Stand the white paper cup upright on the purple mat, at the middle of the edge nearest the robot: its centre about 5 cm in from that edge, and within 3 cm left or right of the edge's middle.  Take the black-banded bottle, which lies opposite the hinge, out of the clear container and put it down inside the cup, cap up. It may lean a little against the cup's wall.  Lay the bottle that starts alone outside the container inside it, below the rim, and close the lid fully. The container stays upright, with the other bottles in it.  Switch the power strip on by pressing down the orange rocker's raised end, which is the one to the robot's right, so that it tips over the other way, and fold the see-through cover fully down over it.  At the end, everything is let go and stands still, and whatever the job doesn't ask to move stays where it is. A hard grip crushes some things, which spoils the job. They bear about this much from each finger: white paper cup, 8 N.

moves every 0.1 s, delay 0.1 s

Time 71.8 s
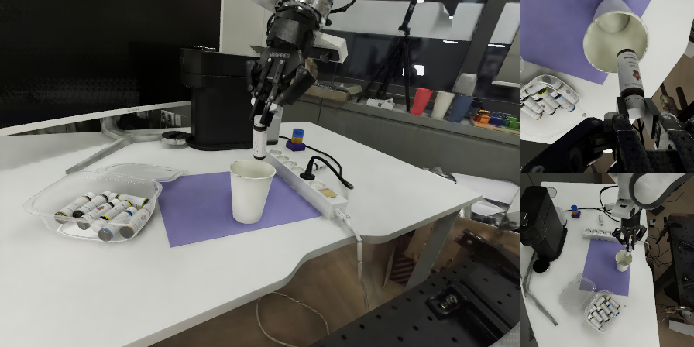C526 R504531366474592470576500435021e556402294

R493499509
R495499506
R497499503
hold
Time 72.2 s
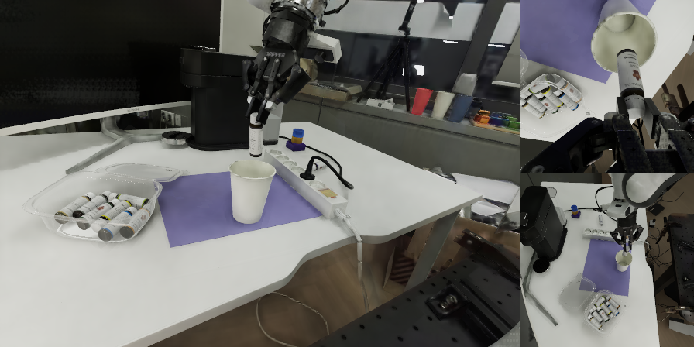C526 R503531369474591468577499436021e554403297

R500498499
R501498498
R501498498
R501498498
R500498498
R500498498
R500498498
R501498498
R501498498
R501499498
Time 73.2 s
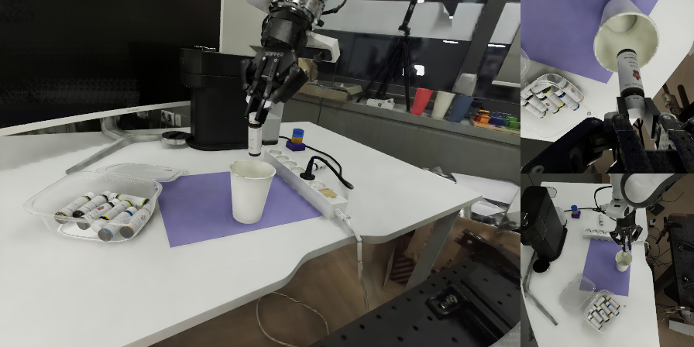C526 R502530369474591469577500436021e554403297

R501500497
R501501497
R501501498
hold
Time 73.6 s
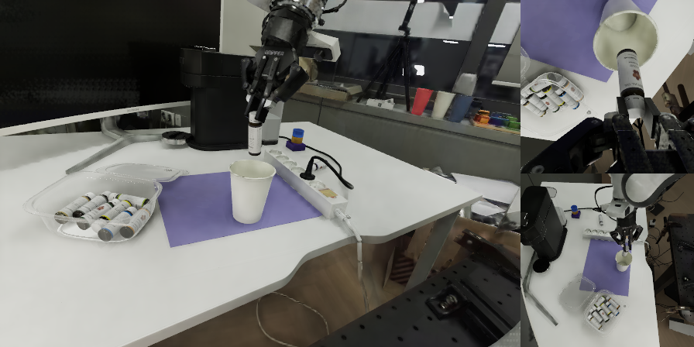C526 R503530369474591468577500436021e554403296

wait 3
R501515501
R501529500
R500543501
R499553503
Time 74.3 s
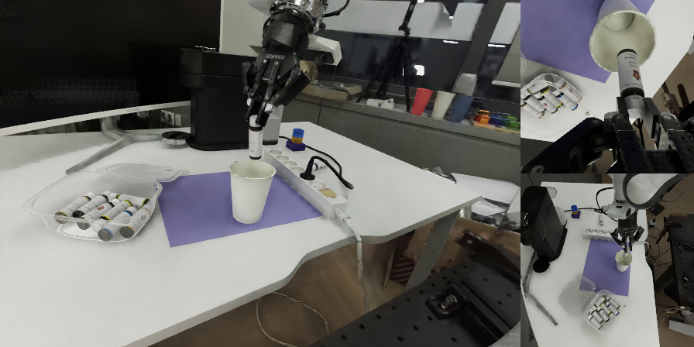C526 R503534367474591468576500435021e553403298

R499545505
R500545506
R499542508
R499540508
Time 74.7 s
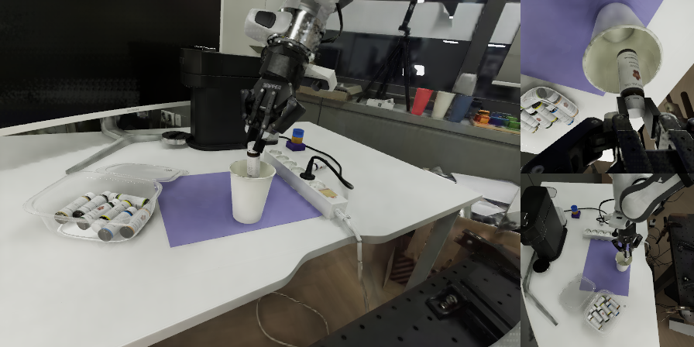C526 R503545366474591468576499435021e548406303

R499531508
R499528508
R498525509
R498523509
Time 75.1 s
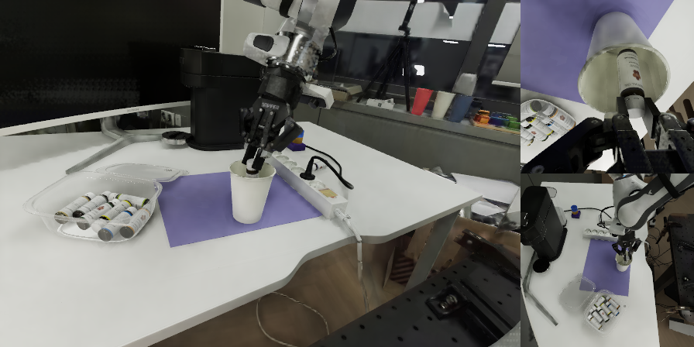C526 R503553366474591468576499435021e544408307

R498522509
R498519510
R497518510
R497518510
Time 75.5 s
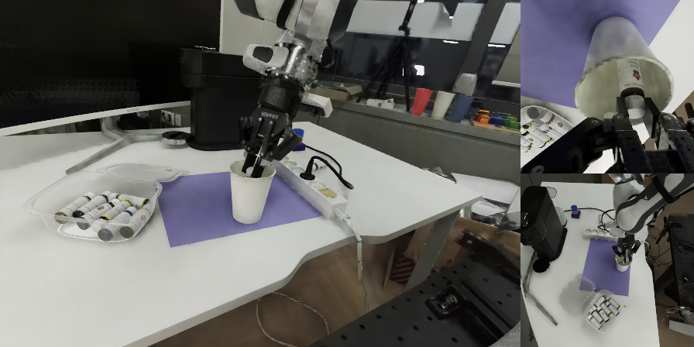C526 R504556366474591468576499435021e543409309

R497518510
R497519510
R497516511
R497514511
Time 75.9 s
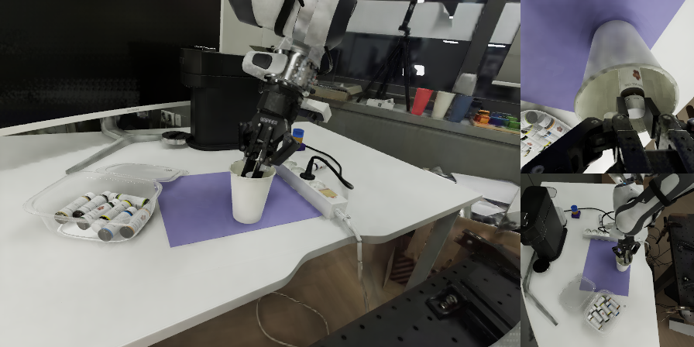C526 R504559366474591468576499435021e542410310

R497511511
R497509510
R497509510
R497509509
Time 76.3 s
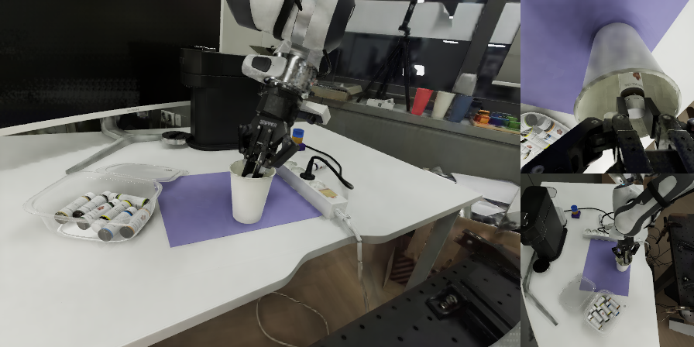C526 R503559366474591468576499435021e541411311

R498508508
R499507506
R499504503
hold
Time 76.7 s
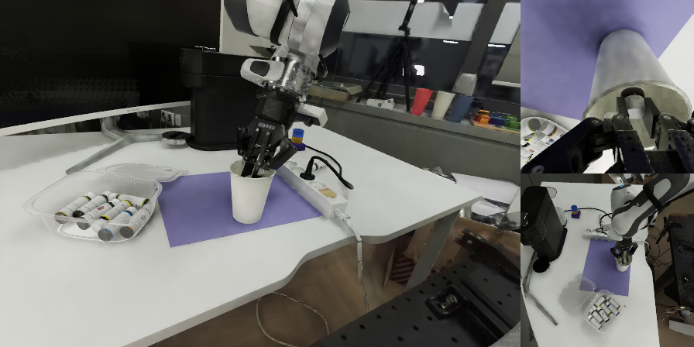C526 R503562368474591469577499436021e539412313

hold
R500497499
R500497499
R501497499
R501497499
R501497499
R500497499
R500497498
R500498498
R500498498500500501514
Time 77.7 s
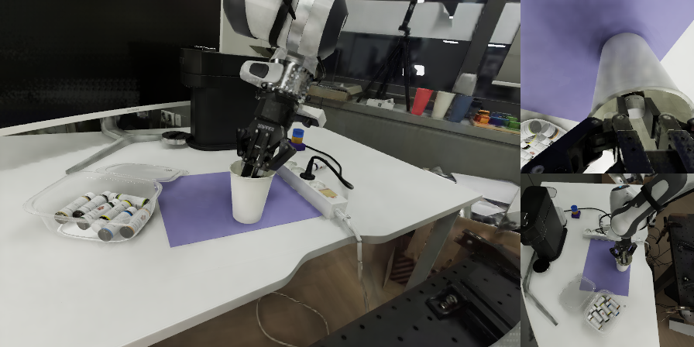C526 R503562369474591469577500436021e539413313

R501498498500500500509
R501499498500500500509
R501500497
R501500497
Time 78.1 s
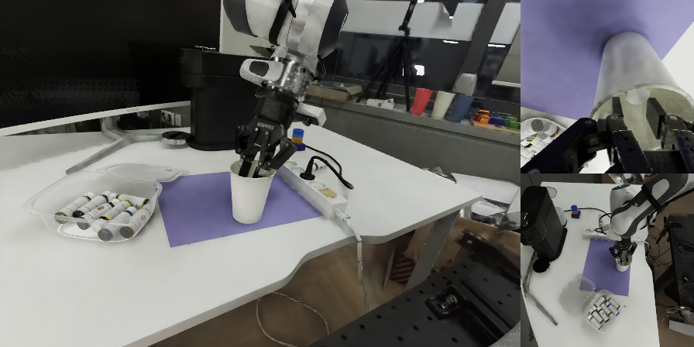C526 R502561369474591469577500436030e539413313

R501501497
R501501498
hold
hold
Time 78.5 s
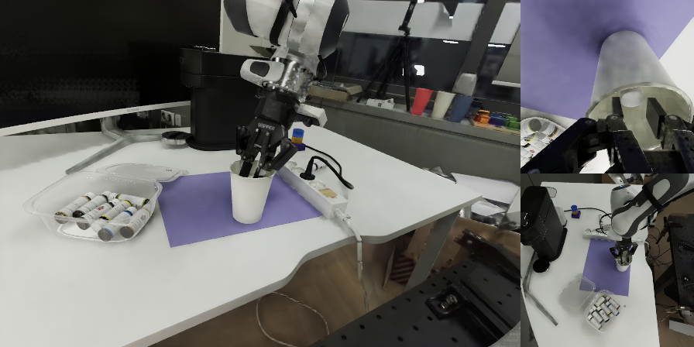C526 R503561368474591469577500436030e540412313

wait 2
R500492501
R500485501
R501474501
R502466499
R508455503
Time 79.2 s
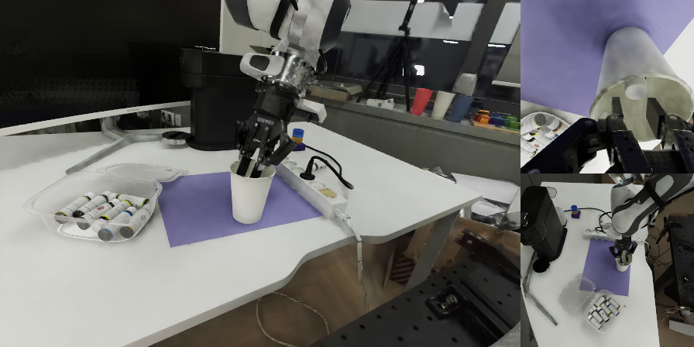C526 R501557369473592470577502436030e542410310

R514448508499501497500
R523461519500502496500
R529478528502502495500
R532494534502502493500
